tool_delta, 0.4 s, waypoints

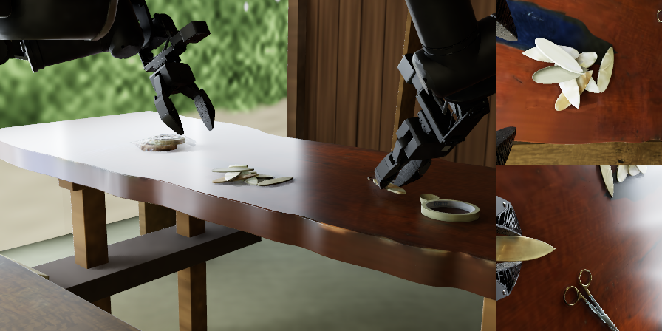R 262 274 1071, -25 73 64, 93 0 36, 29. L -106 216 1264, 42 84 -34, -57 -5 -82, 92. Camera 300, 0 22 98, 100 0 0

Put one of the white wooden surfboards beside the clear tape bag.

R500500500500500500489 L565500585465490543500
